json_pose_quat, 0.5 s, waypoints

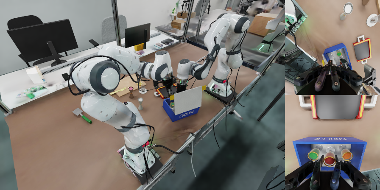R 69 -23 105, -16 5 -99, -30 -95 0, 43. L 77 125 253, -17 -20 -97, 77 -63 0, 0. Camera -352 753 964, 55 -46 -70, -64 -77 0
{"right": {"position": [0.069, -0.023, 0.105], "rotation": [0.014, -0.985, 0.151, 0.082], "gripper": 0.043}, "left": {"position": [0.077, 0.125, 0.253], "rotation": [0.056, 0.896, 0.424, -0.120], "gripper": 0.000}}

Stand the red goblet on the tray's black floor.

{"right": {"position": [0.106, -0.035, 0.192], "rotation": [0.015, -0.984, 0.154, 0.088], "gripper": 0.002}, "left": {"rotation": [0.056, 0.896, 0.424, -0.119]}}
